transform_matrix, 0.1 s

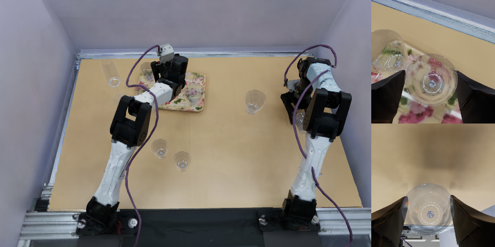R 387 -424 26, -15 -3 -99, 20 -98 0, 61. L 623 126 64, 86 37 -34, 40 -92 0, 72. Camera -160 36 972, 49 0 -87, -2 -100 -1
right matrix: 0.967 0.204 -0.151 0.387 0.202 -0.979 -0.031 -0.424 -0.154 0.000 -0.988 0.026; gripper: 0.061
left matrix: 0.314 0.398 0.862 0.623 0.135 -0.917 0.375 0.126 0.940 -0.002 -0.342 0.064; gripper: 0.072

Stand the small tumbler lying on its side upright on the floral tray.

right matrix: 0.966 0.204 -0.161 0.384 0.203 -0.979 -0.024 -0.421 -0.162 -0.010 -0.987 0.043; gripper: 0.051
left matrix: 0.326 0.390 0.861 0.622 0.130 -0.921 0.368 0.125 0.937 -0.008 -0.351 0.083; gripper: 0.071
